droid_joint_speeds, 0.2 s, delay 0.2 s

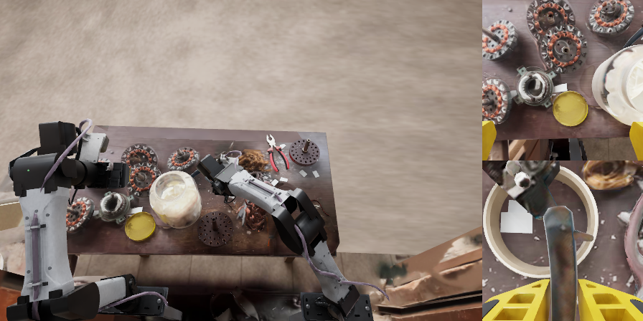R joints 48 133 106 -48 19 49, 380 34 44, 41 -2 -91, -7 -100 -1, 17. L joints 12 76 97 -84 6 11, 270 349 318, 46 0 -89, -1 -100 -1, 94. Camera -82 -17 987, 52 1 -85, 3 -100 1

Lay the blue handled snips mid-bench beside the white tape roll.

[0.00, 0.00, -0.01, 0.01, 0.00, -0.02, 1.00, 0.00, 0.00, 0.00, 0.00, 0.00, 0.00, 0.00]
